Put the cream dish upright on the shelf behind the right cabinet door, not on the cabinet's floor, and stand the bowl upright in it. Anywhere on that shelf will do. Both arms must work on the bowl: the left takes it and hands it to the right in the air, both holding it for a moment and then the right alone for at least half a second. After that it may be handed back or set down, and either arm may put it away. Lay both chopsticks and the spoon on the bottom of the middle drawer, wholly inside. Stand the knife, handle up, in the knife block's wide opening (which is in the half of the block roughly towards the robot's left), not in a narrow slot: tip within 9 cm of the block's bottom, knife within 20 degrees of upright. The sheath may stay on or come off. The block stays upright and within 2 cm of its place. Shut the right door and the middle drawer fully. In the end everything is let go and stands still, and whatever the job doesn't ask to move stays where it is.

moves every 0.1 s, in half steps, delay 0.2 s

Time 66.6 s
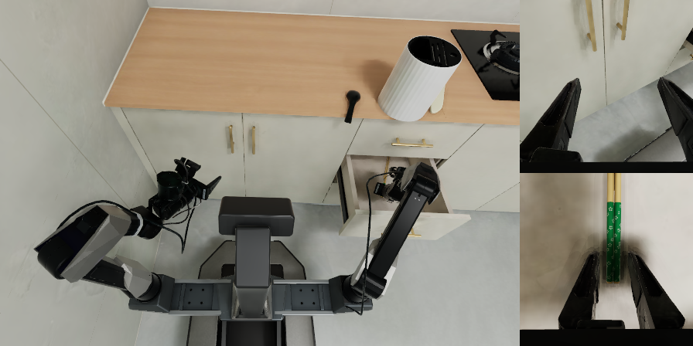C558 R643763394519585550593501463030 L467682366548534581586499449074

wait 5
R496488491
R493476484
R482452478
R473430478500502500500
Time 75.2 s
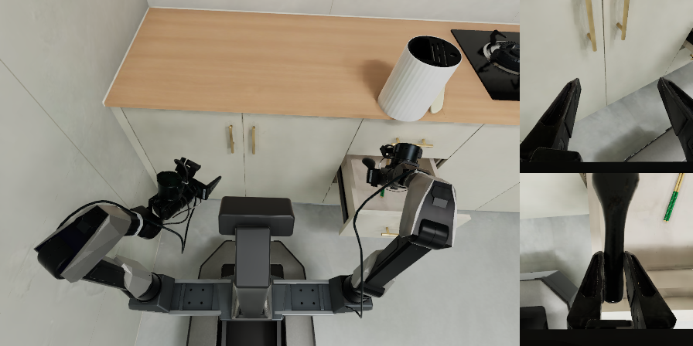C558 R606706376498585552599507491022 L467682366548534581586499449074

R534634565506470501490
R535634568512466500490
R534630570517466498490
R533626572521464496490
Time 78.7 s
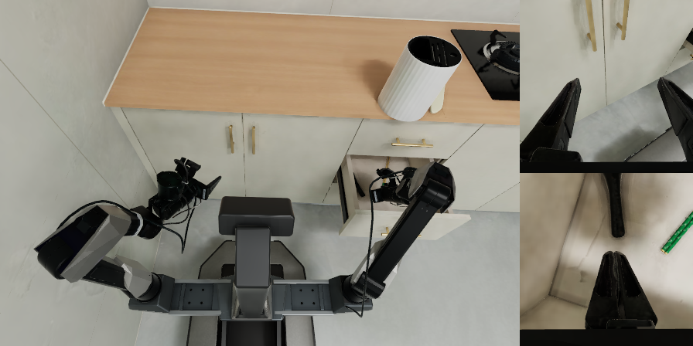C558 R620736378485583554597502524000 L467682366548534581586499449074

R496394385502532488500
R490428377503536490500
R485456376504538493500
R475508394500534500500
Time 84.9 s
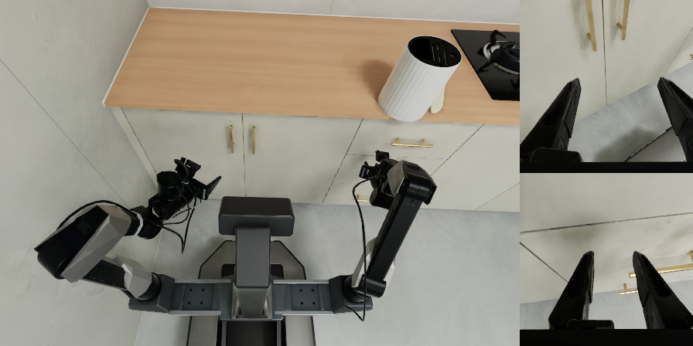C558 R616720402515548587598501483045 L467682366548534581586499449074

R562366471506496497506
R571350469507498495500
R571338476512502495500
R571340480512504495500
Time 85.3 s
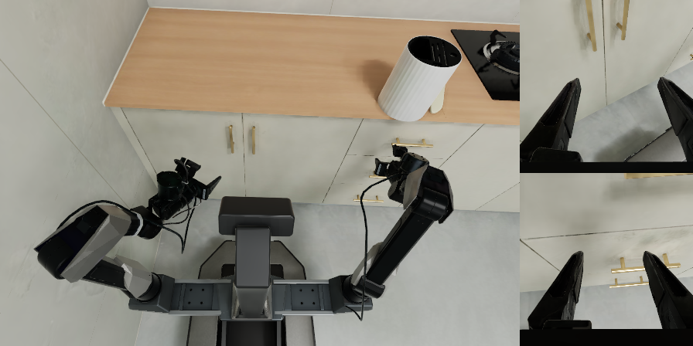C558 R624704397510550586599502488059 L467682366548534581586499449074

R567346492509504496500
R565348498509504496500
R560352511510504494500
R558362519507504495500
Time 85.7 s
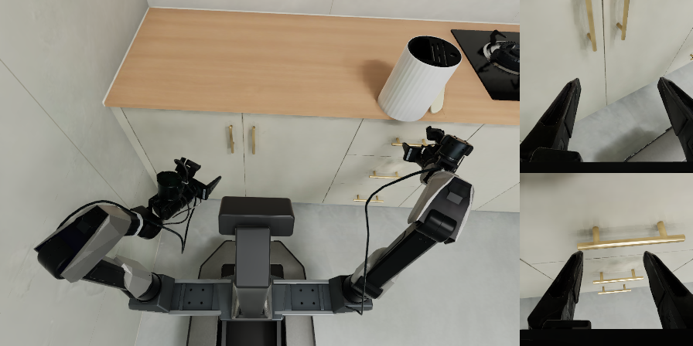C558 R636677394511547588599502487060 L467682366548534581586499449074

R547386531
R543414538501498498500
R531452538
R526476535498498503500
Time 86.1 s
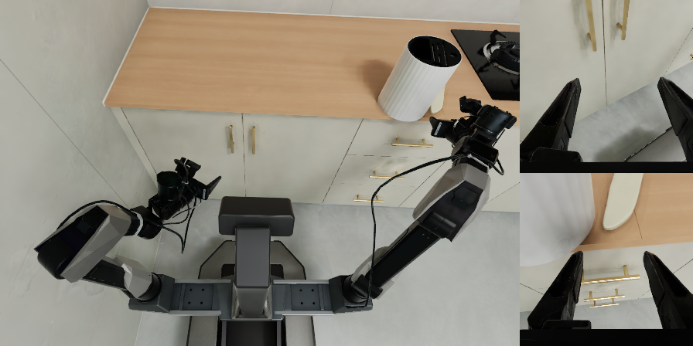C558 R645650398513542590599500486060 L467682366548534581586499449074

R513500521495498504500
R509506512
R503508502
R503502499
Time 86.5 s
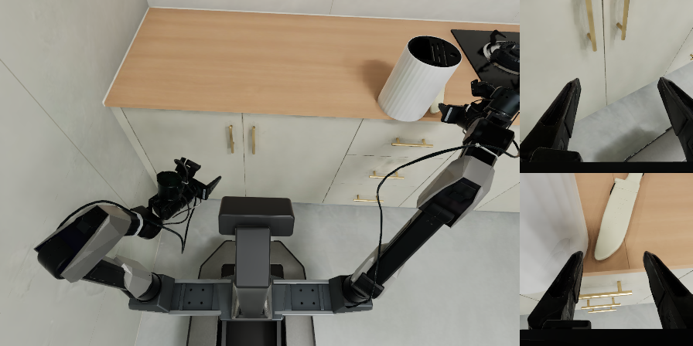C558 R648645403511543590599501487060 L467682366548534581586499449074

hold
R503502499
hold
hold
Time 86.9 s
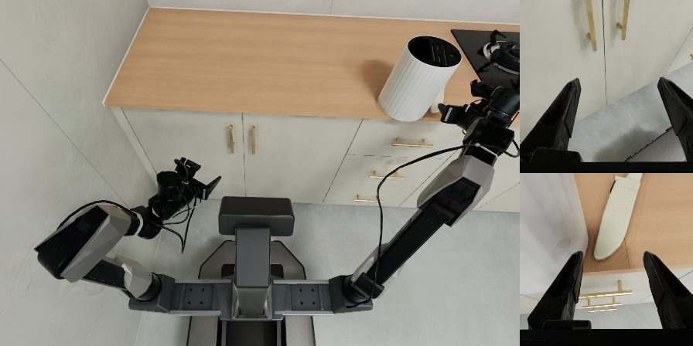C558 R648645403511543590599501488060 L467682366548534581586499449074

hold
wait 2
R500508500
R499516502503502499500
R496530502503502499494
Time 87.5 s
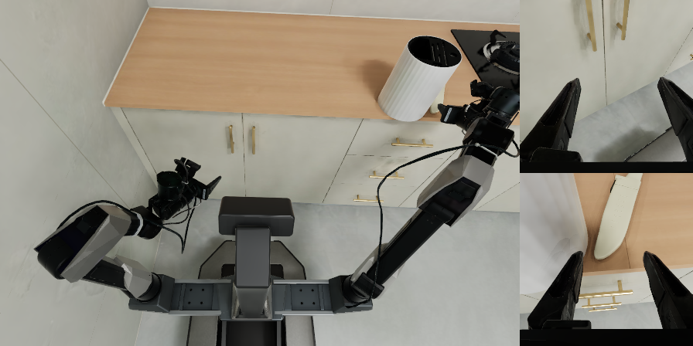C558 R648645404511543589599501488060 L467682366548534581586499449074

R495538502502502501494
R495538504504502500493
R495540509
R496536516
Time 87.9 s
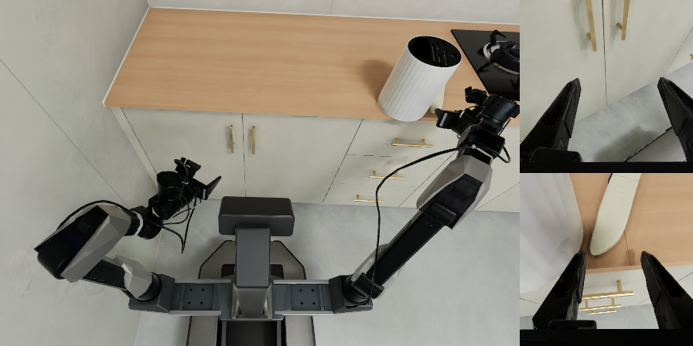C558 R649652405512541591599500487053 L467682366548534581586499449074

R498526520
R502516524
R504514525
R512510523499504502500
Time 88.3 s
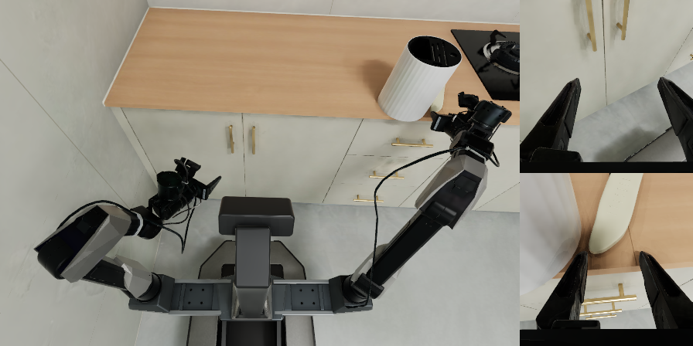C558 R649657407512540591599500487052 L467682366548534581586499449074

R515504518
R525502509502504501500
R535504504502506501500
R540504498502506501500
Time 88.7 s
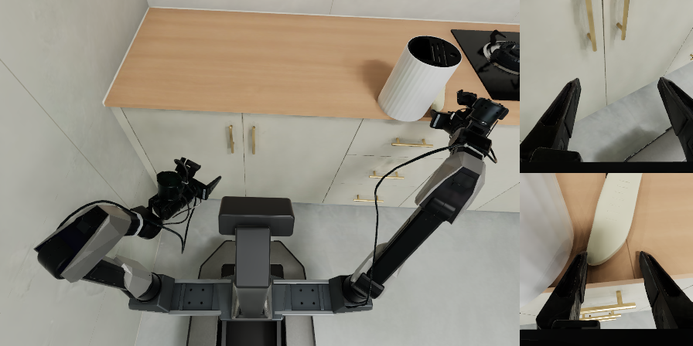C558 R651658411513540591599500486052 L467682366548534581586499449074

R548506493502506501500
R542506491500506500500
R536506493
R520504497
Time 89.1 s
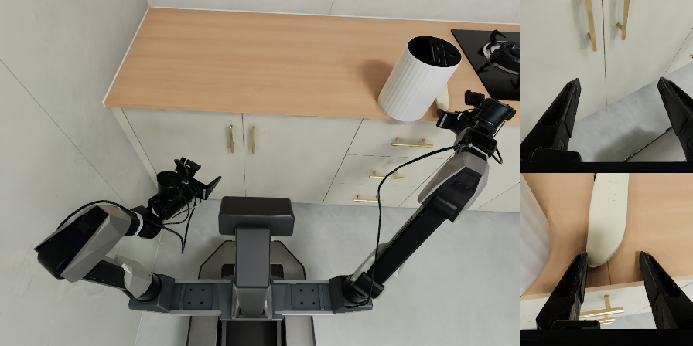C558 R657658411516539591599500483052 L467682366548534581586499449074

R510502499
R503504499
hold
hold
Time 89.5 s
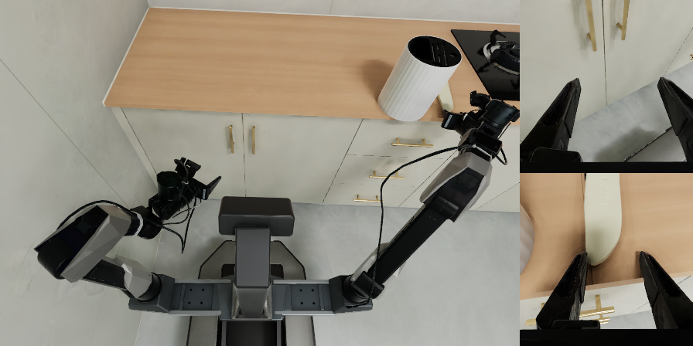C558 R661658410517539591598500482052 L467682366548534581586499449074

R498496508503502499500
R494490515504504500500
R493488533507502499507
R488486549510500499507
R494492563512500500506
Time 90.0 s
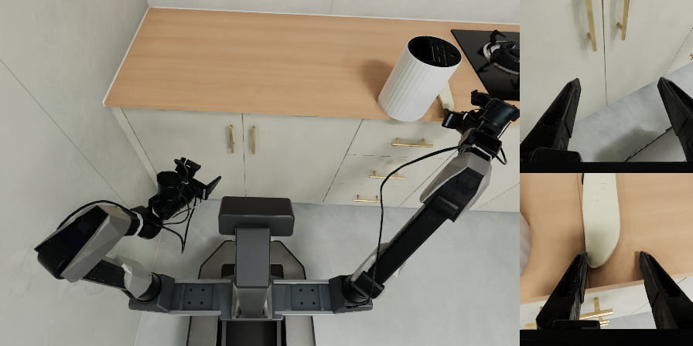C558 R661657411519537591598500480053 L467682366548534581586499449074

R501496567510500499500
R506504563508500498500
R505514556507498499500
R503524543
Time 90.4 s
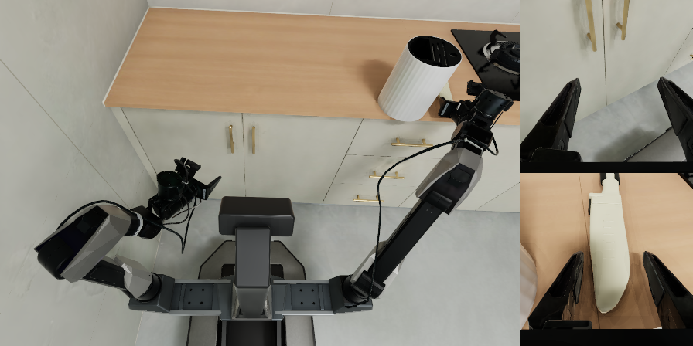C558 R661653422520530593598500479059 L467682366548534581586499449074

R503530536
R501526526
R500522521
R498514512
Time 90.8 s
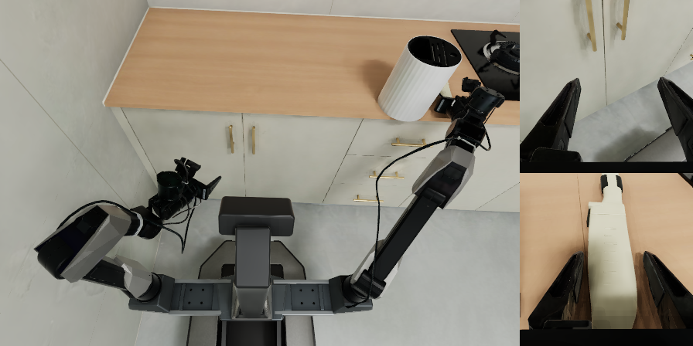C558 R662657430519527594598500480059 L467682366548534581586499449074

R495516509
R497512505
R495514504
R495514504499500502460
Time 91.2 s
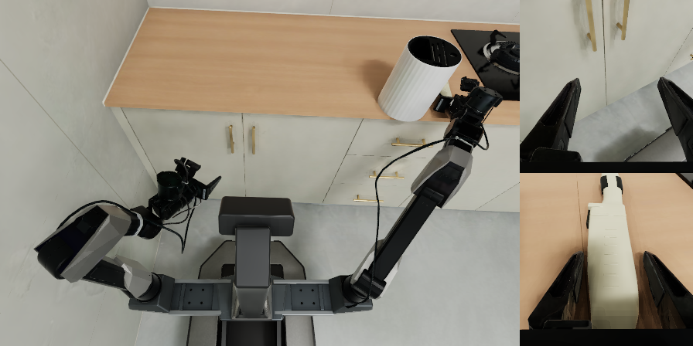C558 R663657431520526595598500480059 L467682366548534581586499449074

R495512504499500502460
R496512502496502502460
R497512501496500502460
R497512501497500501460
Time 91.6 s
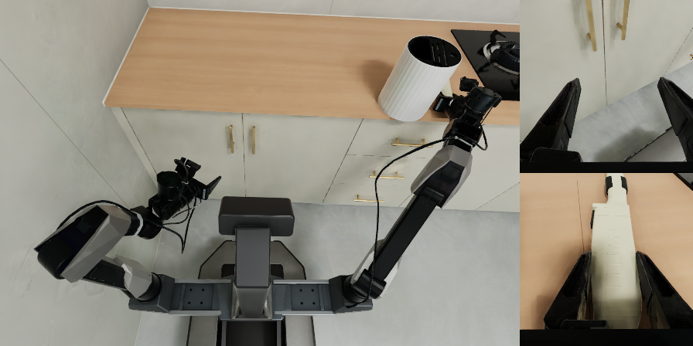C558 R663657431520525595598499479044 L467682366548534581586499449074

R499512502499500502460
R499510502
R499510502
R499510502
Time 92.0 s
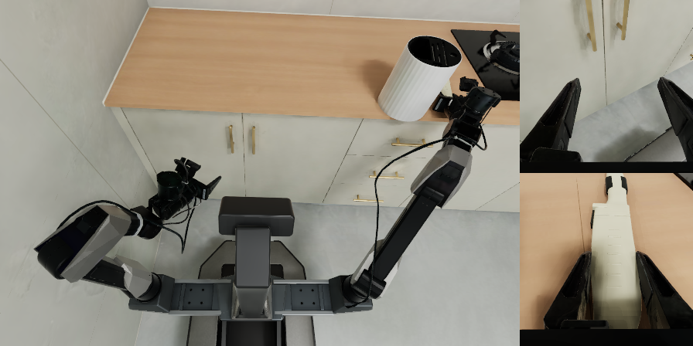C558 R662657431520525595598500479044 L467682366548534581586499449074

R499510502
R499510502
R499508502
R499510502
R499510502
R500500496 L514484503496502491500
R502494488 L528468507491504479500
R503478474 L546444512488508465500
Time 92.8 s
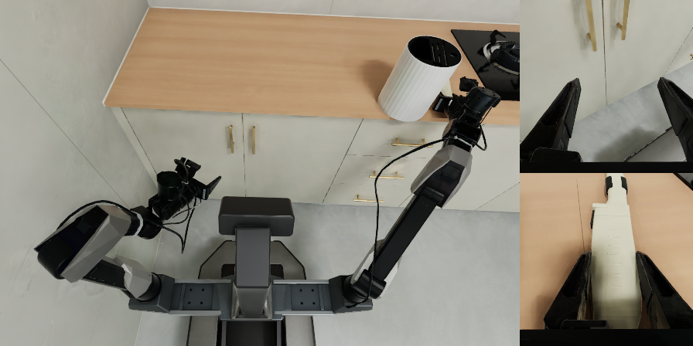C558 R662657431520525595598500479044 L467682366548534580586498449074

R506462465502500504490 L554432515484510459500
R505436447509506508490 L559422517481510457500
R506410432516514512490 L561420518479510456500
R494376409525520517490 L564418518478512458500
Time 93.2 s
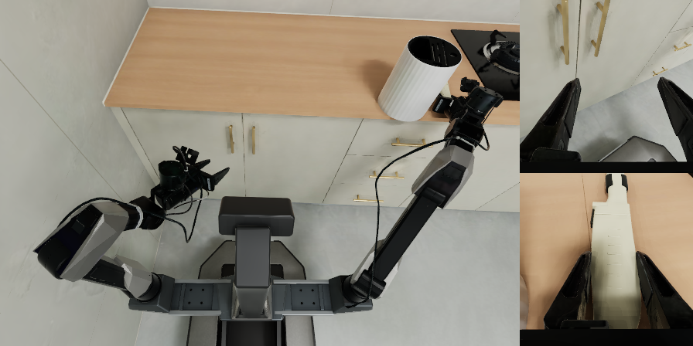C558 R661657427517528594598506480044 L477671368562529573578467447074

R485342397533522519490 L565418516475514458500
R464318390541522517490 L566418514474514460505
R450308389548524513490 L566418514473514462505
R429320391550518513490 L565418512472516464500
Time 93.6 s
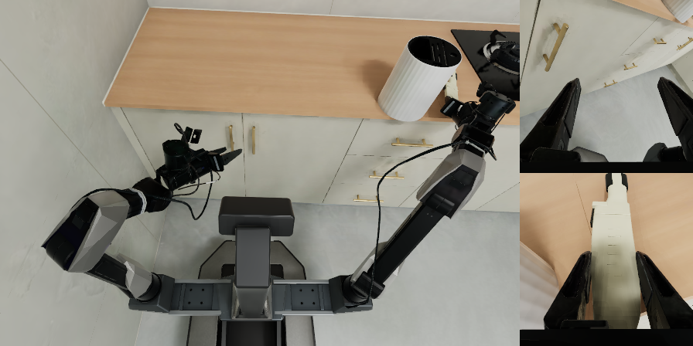C558 R659648415523527593591528469044 L488657370574522564561439450075

R414336396549512512490 L563418511472518464500
R394350403549504512490 L563418511471518465500
R381360409550498513490 L561420510470518467500
R368376416548488513490 L560422509472518468500
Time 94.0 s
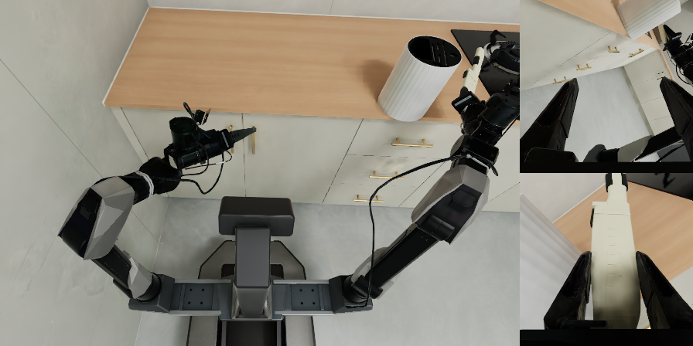C558 R648627398532511594579552467044 L499642373585513551537416461078

R360392423545482514490 L558424508473520471500
R350412431541474517490 L550438505477518475500
R338424440540466518490 L541448505481514480500
R336446448534458521490 L523472499490508490500
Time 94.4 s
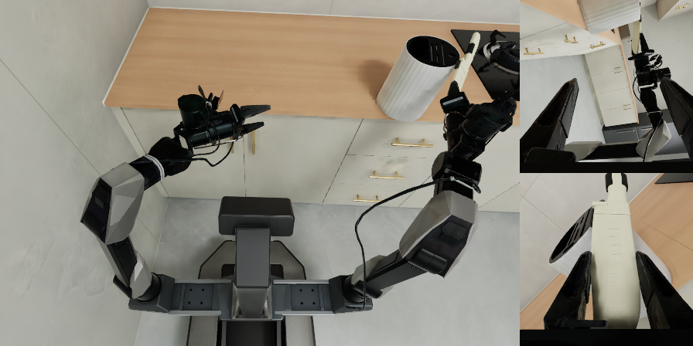C558 R626614387526495596569571485044 L510627374592504539513403478078

R337464455527454525490 L511488497
R341476460522452526490 L505498496
R345484460516452528490 L505498496
R349486462514450528490 L505498496
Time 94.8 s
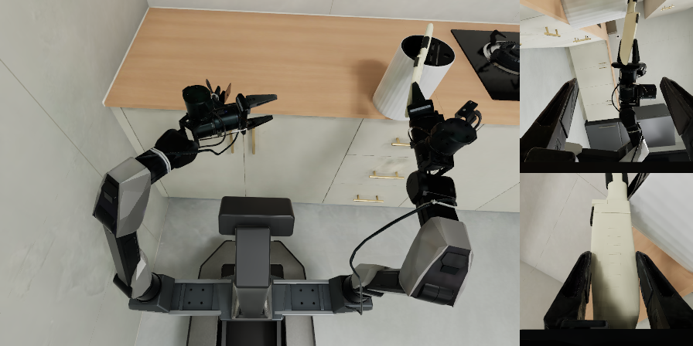C558 R596613382501485599553584512044 L513622375594500535506402484078

R352486462513450530490 L503498495
R357492465509452533490
R360498467505452532490
R365502470499456530490
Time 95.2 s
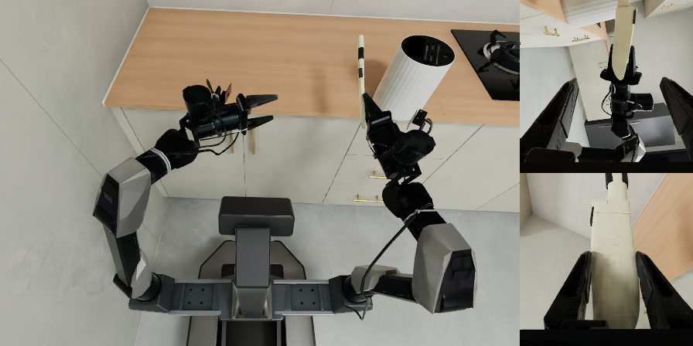C558 R566619379472483595527593524044 L514622375594500534506401484078

R370506474498458529490
R392498475499466527490
R412494477499472522490
R456480484504486514490
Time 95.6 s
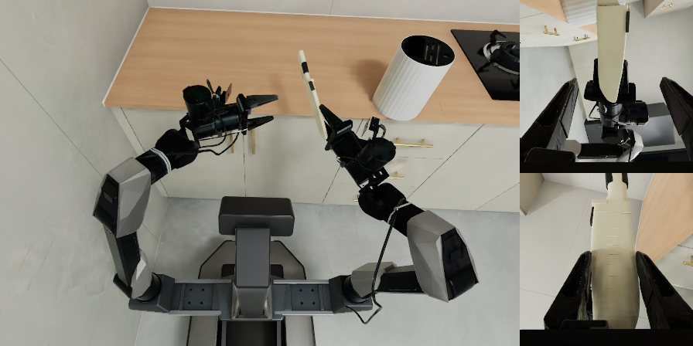C558 R539626375449483584501598520044 L514622375594500534506401484078

R491464488511496509490
R509454489514502508490
R513452489514502508490
R513454489514502508490
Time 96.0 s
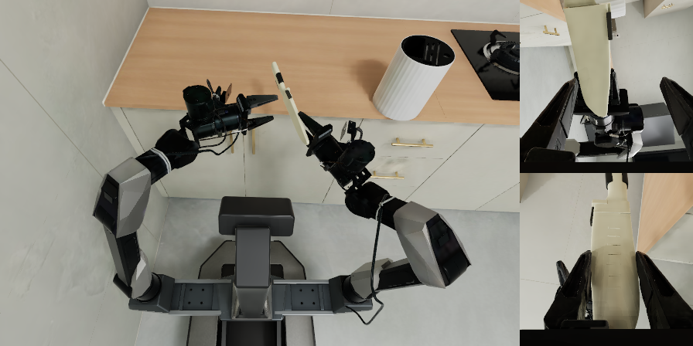C558 R529630374441485580495599515044 L514622375594500534506401484078

R513454489514502508490
R510460490512500507490
R506474494507500504490
R504488498
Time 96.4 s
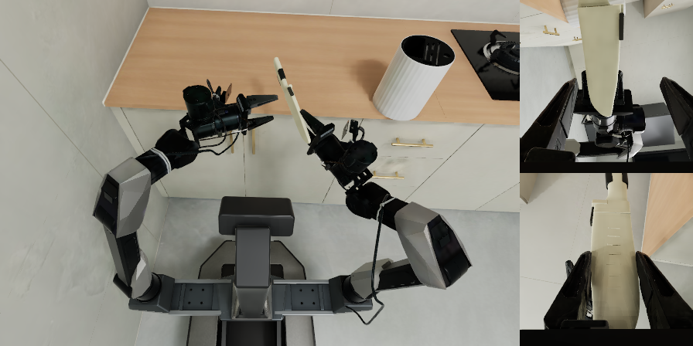C558 R530627373442481579493598518044 L514622375594500534506401484078

R503496499
hold
hold
hold
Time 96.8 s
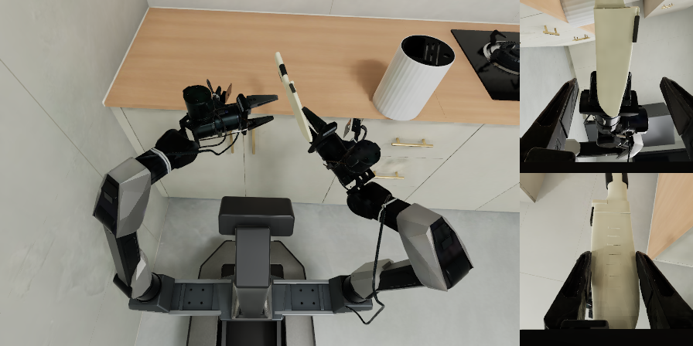C558 R530624373442479579492598520044 L514622375594500534506401484078

L514500508
L529500514
L543504522498500499500
L550508526
L548506525497498501500
L547504522
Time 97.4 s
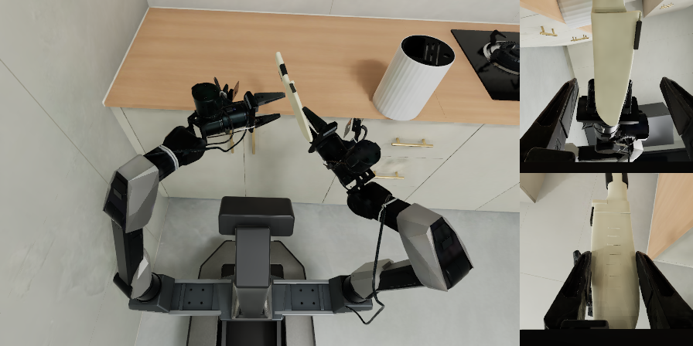C558 R530624373442479579492598520044 L519622377594499534505401484078

L537498516
L530498512
L522498510
L517498507
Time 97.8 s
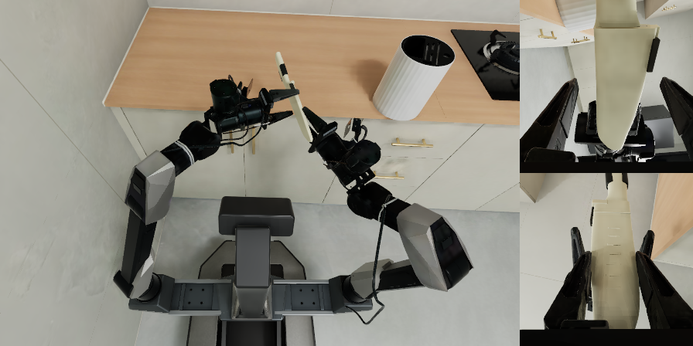C558 R530624373442479579492598520044 L528623381594500534506401485078

L509500505
L502500504
hold
hold
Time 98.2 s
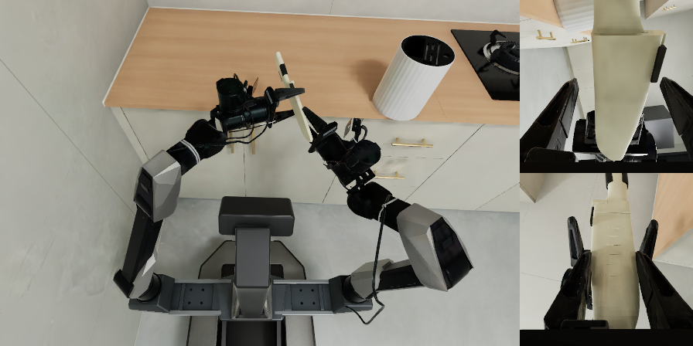C558 R530624373442479579492598520044 L530623382594500534505401485078

L500500504498500499460
L500500504498500499460
L498502503500498500460
L499502502500500500460
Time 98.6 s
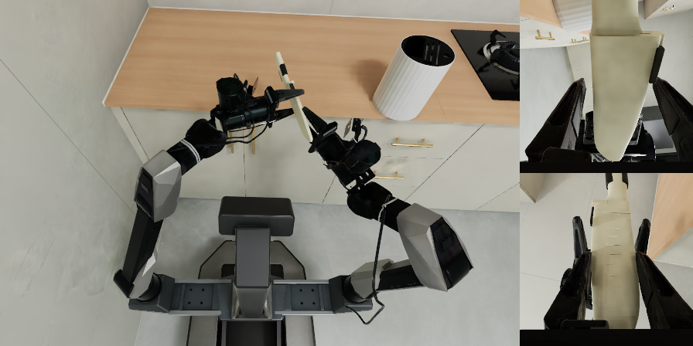C558 R530624373442478579492598521044 L531623382594500534505401486045

L499502502500500500460
L499500502500500500460
L500500500500500500460
hold
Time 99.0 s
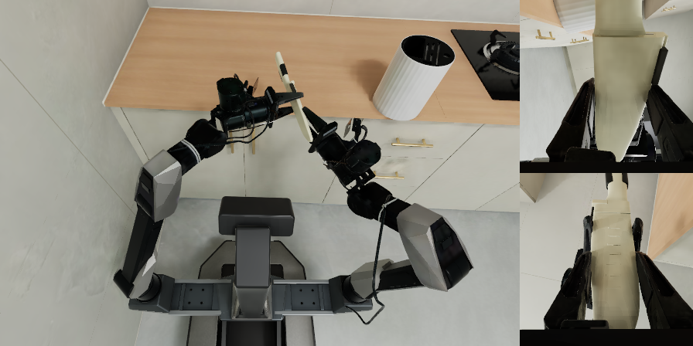C558 R530624373442479579492598520044 L531623382594500534505401486045

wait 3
R500500500500500500524
R500500500500500500524
R500500500500500500521
hold
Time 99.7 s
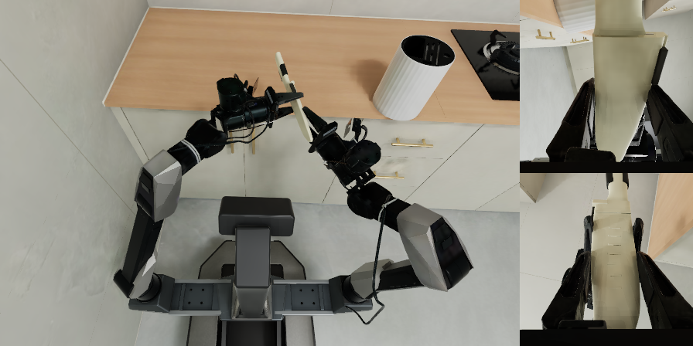C558 R531624373442478579492597521054 L531623382594500534505401486045

R499504502 L499492497
R499504502 L498492499
L498492499
R514506496 L498494499
R528506491 L498496499
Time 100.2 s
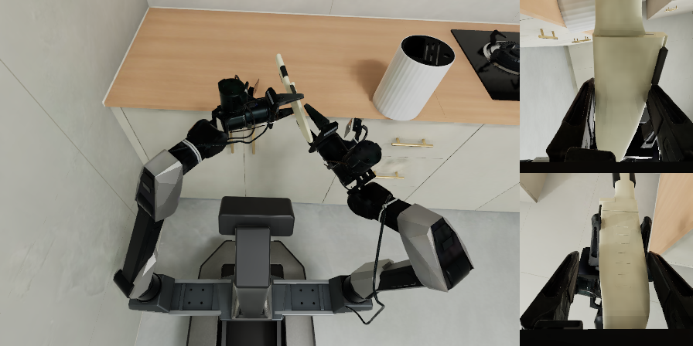C558 R531624372442478579491597521067 L531624382594501534506401487045

R545502486503504495500
R551498483506508490500
R543484485516516472500 L500500500519500506490
R531472490525520457500 L500500500536500514490
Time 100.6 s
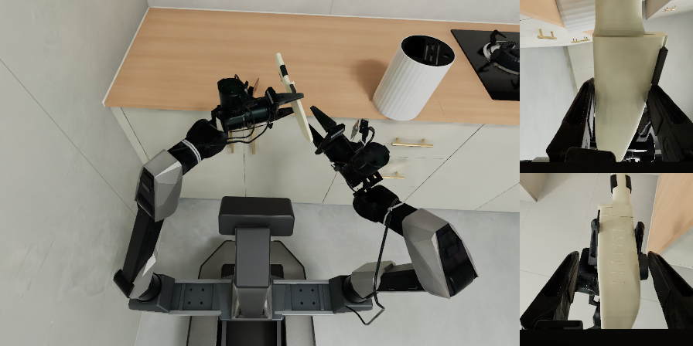C558 R536624371442478579494597522067 L531624382594501534506401487045

R515452497533524445500 L500500500552500518490
R509442500538530437500 L500500500562500521490
R494438503538530434500 L500500500567500524490
R479438504538526434500 L500502500569500525490
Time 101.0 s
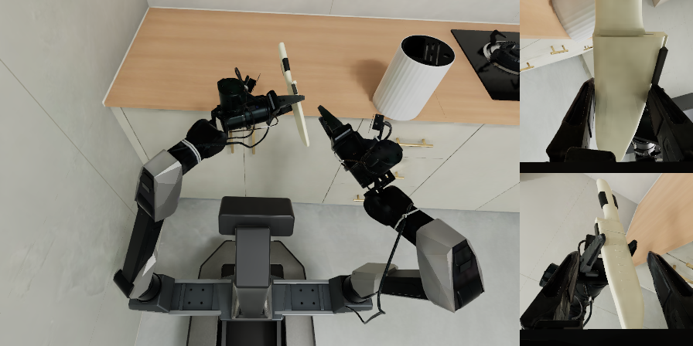C558 R542618371451483586540583540067 L531623382594500534517414452045

R465438510538526434491 L500502500569500525490
R453448517536528433491 L500502500569500525490
R446452522531524437489 L500502500567500524490
R445456528528522442493 L500502500564500525490
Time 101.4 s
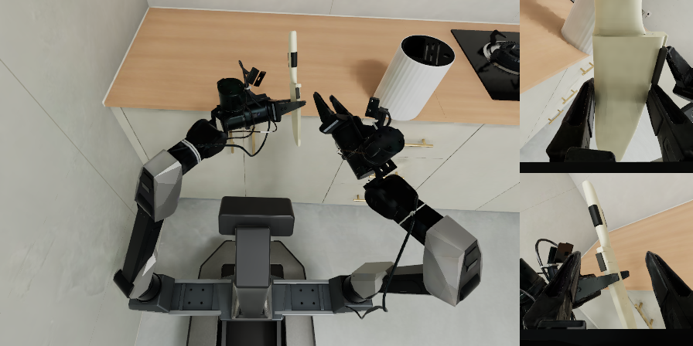C558 R540607372461479590577545544062 L531623382594500534529448420045

R451464537520516456494 L502502501553500521490
R455474543514510471500 L502502501544500516490
R464486546506506485500 L502504501523500508490
R471494548 L502506501
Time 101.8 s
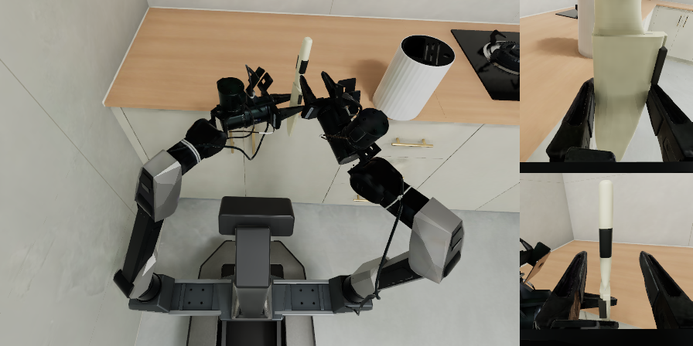C558 R532597377467475591593506536052 L531623382594500534533492406045

R480500539 L501506503
R485500531 L501506503
R492502518 L502506501
R495502509 L502506501
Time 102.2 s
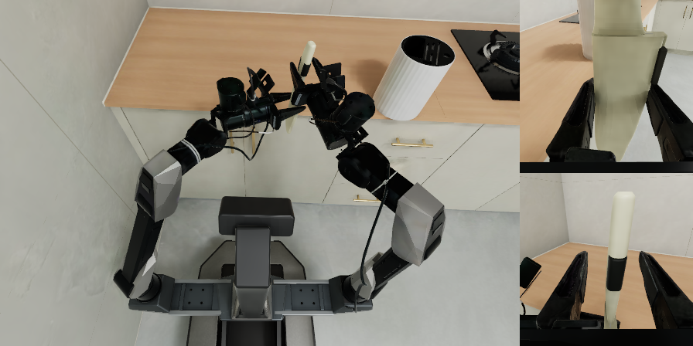C558 R527595384467474591594502535051 L531623382594500534534500406045

R498504503 L500504500
hold
R499502502500500500460
R499502502498500499460
